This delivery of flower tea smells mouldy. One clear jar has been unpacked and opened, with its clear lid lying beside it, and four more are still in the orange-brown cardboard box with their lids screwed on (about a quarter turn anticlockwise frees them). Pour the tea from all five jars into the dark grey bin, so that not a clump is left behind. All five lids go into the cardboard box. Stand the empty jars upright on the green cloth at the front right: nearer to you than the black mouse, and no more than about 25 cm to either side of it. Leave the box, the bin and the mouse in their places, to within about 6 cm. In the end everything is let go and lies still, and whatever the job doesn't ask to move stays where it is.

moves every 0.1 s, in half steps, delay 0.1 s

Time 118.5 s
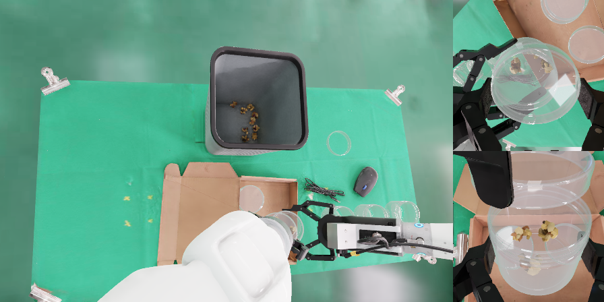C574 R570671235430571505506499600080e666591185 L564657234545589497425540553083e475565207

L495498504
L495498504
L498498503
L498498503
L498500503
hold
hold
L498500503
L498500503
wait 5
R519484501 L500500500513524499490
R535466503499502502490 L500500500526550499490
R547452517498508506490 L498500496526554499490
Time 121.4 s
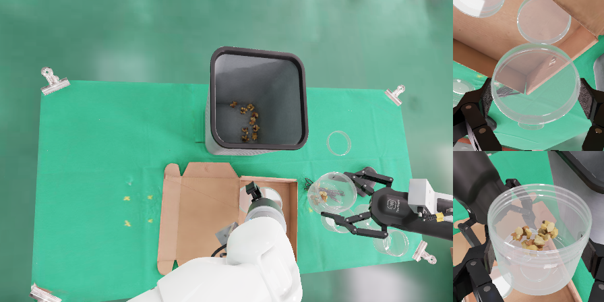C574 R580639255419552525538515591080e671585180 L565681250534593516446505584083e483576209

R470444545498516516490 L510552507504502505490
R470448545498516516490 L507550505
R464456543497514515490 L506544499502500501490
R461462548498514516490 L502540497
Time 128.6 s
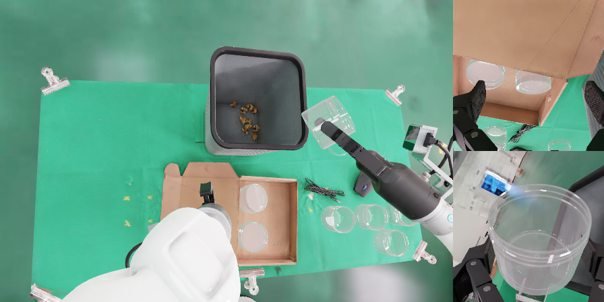C574 R568617288423508563538586535080e668604170 L530668243522597505477500597097e468563203

R554522470509504491490
R564528465511504491490
R543524471506502495490
R541528473505504493490
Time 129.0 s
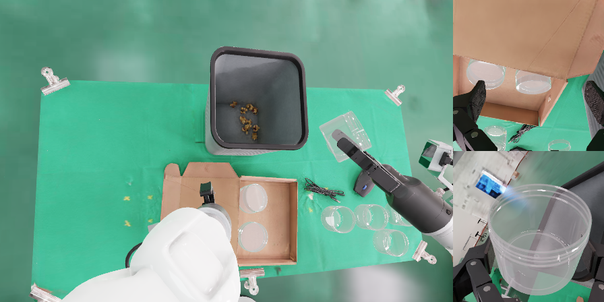C574 R579620282425508565543581540080e671605162 L530668243522597505477500597097e468563203

R550528467510506490490
R558540460509506487490
R537530472505504493490
R535530471505506493490e500510458
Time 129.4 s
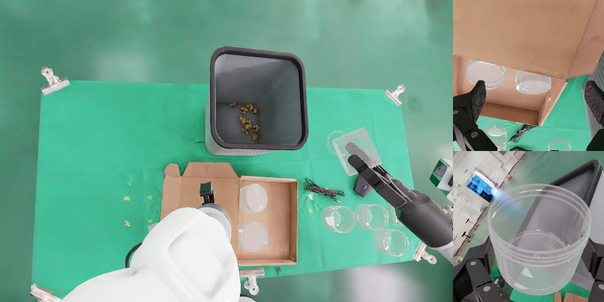C574 R588625276427508568550574544080e673605153 L530668243522597505477500597097e468563203

R546534467508508489490
R550546457507508487490
R534534470503504492490
R532534469503504492490
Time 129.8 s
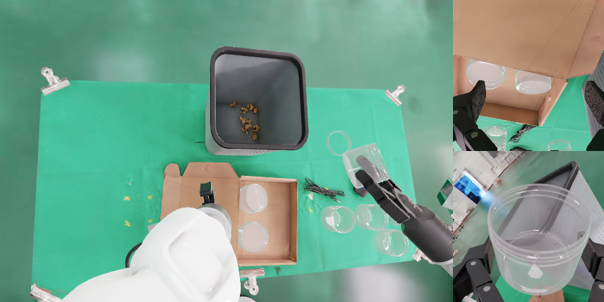C574 R597631270431509572558567546080e673606143 L530668243522597505477500597097e468563203

R542538466508508489490
R547550458507510487490
R532536469502508494490
R532534469503508492490
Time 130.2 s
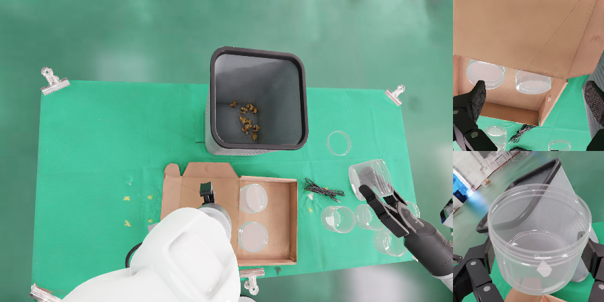C574 R604637264436511576565560547080e672608134 L530668243522597505477500597097e468563203

R538538464507510487490
R544550455505510486490
R529536467501506491490
R530536468501508491490
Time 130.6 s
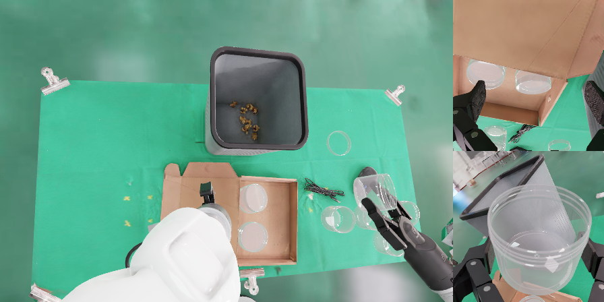C574 R612644257441512580572552545080e670609125 L530668243522597505477500597097e468563203

R537540462505510486490
R539552452503512485490
R529538467500510490490
R529538467500510490490
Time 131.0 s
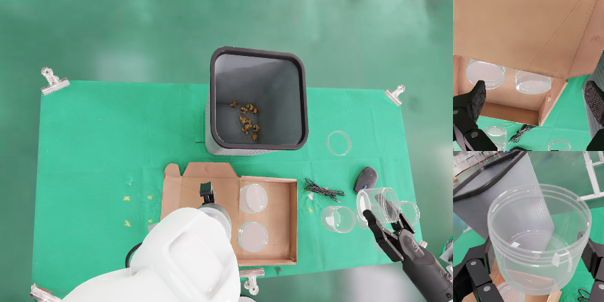C574 R619651251448515584580543542080e666611116 L530668243522597505477500597097e468563203

R535540461503510485490
R540554450502514484490
R528538464500510490490
R527538465499510492490
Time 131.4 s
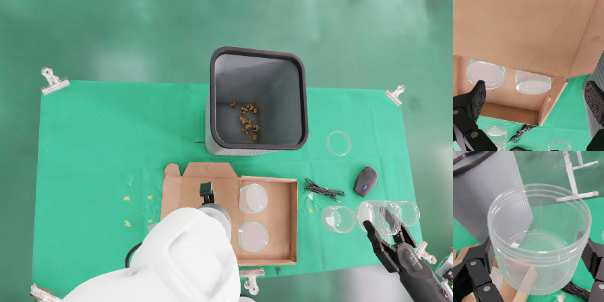C574 R625659244456518588587534537080e660612108 L530668243522597505477500597097e468563203

R537542462502512484490
R541556453498514482490
R527538465498510489490
R527538465498510489490
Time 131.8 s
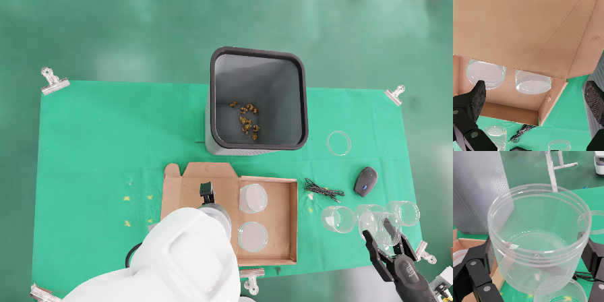C574 R632666237464521591592525530080e654613101 L530668243522597505477500597097e468563203

R534544460499512484490
R539556452496514482490
R526540467495510489490
R526542467495510489490e461512479
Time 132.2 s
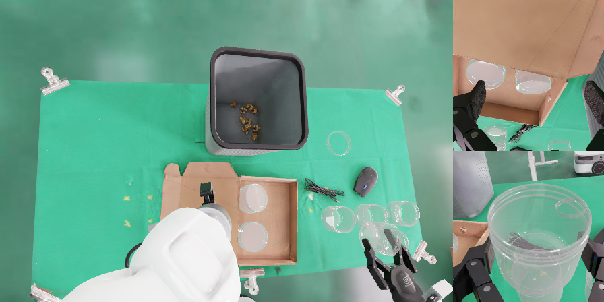C574 R638674230473525593596515523080e647615095 L530668243522597505477500597097e468563203

R531550463497512483490e452516478
R536560457496514482490
R524540470497510490490
R518548478497508493490
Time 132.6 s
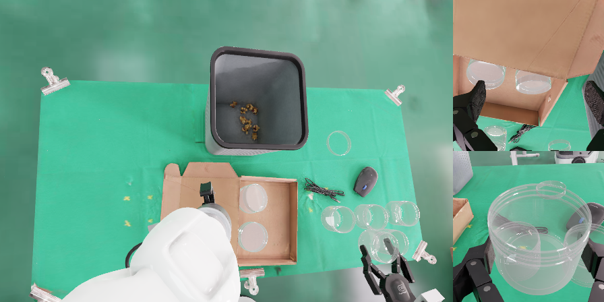C574 R644683224483529594599505516080e639617092 L530668243522597505477500597097e468563203

R513562482499506492490
R513568482497506493490
R508546489498504496490
R502538497
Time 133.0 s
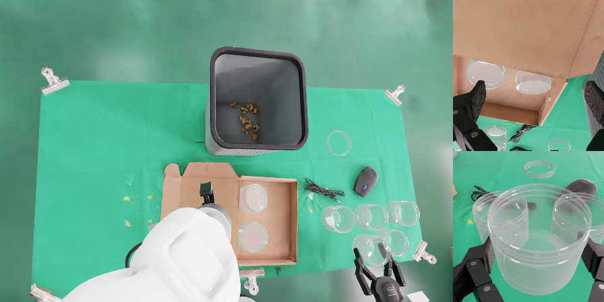C574 R647695220489532594599500512080e635623095 L530668243522597505477500597097e468563203

R500538500
R498538499
R497530500
R497524500e510510520
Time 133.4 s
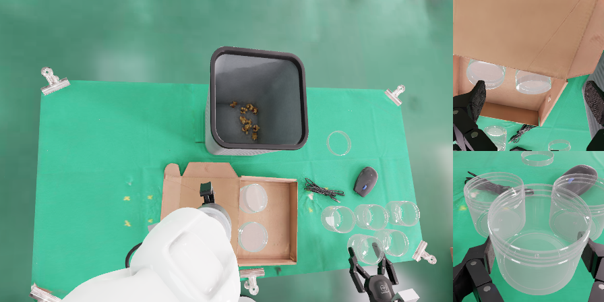C574 R647702219489532594599499511080e634627099 L530668243522597505477500597097e468563203

R497520500e511506515
R502516501
R502514501
R500514500
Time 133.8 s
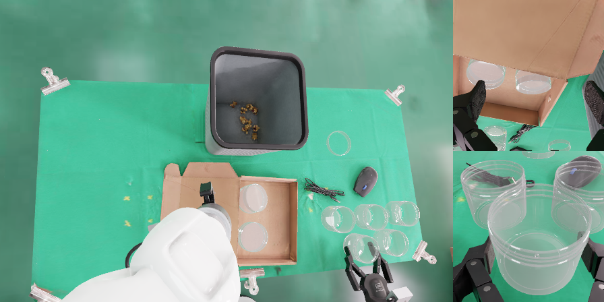C574 R647706219489532594599499512080e635629103 L530668243522597505477500597097e468563203

R500514500
R499510502
R499504502500500500519
R498502499500500500519
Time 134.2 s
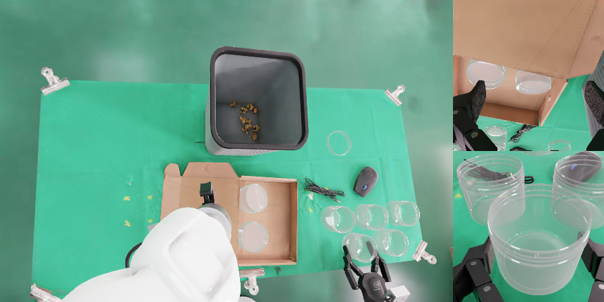C574 R647708220489532594599499511080e635630105 L530668243522597505477500597097e468563203

R497502498500500500516
R500504497500500500506
R500504497
hold
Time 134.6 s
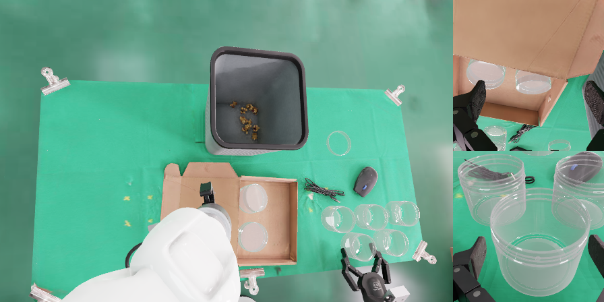C574 R647708220489531594599500511097e635630106 L530668243522597505477500597097e468563203

hold
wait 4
R504470466
R507438431
R510418428
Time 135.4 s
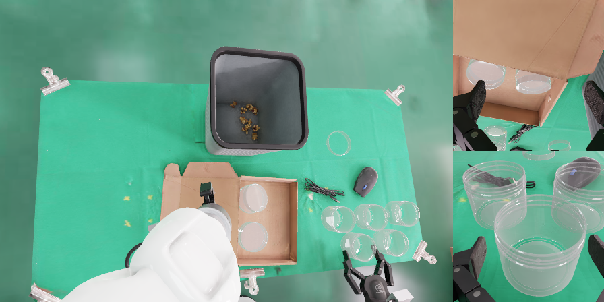C574 R647703216489530595599499512097e635627102 L530668243522597505477500597097e468563203

R506408447
R510414503496498499500
R520438541490496497500
R521468567492492494500
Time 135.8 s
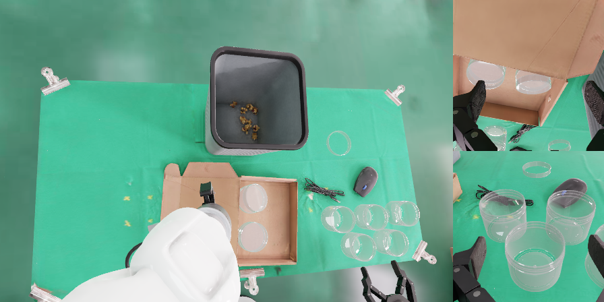C574 R649686212489533594599501512097e638613088 L530668243522597505477500597097e468563203

R519496566492492494500e572482534
R519512570491494499500e569490547
R509500549496496499500
R509502549497496498500
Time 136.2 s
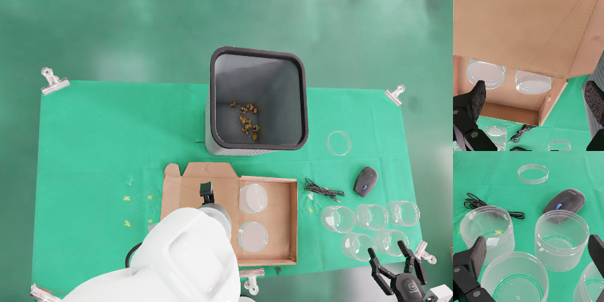C574 R653685224486538591599499516097e650609093 L530668243522597505477500597097e468563203

R510510559493496500500
R518506574492494497500
R509502549495494497500
R508502547495496497500
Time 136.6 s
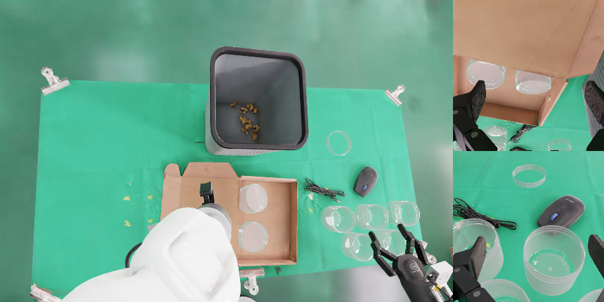C574 R656686236484542589598499518097e659608102 L530668243522597505477500597097e468563203

R510512559491498499500
R514504577492496497500
R507498552495496497500
R509500549493500495500
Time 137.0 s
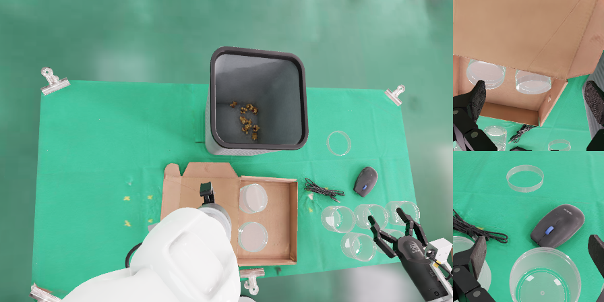C574 R658688247482547587598500520097e667606113 L530668243522597505477500597097e468563203

R506506561490500497500
R509498577491498496500
R510494554496498495500
R510496551493500495500
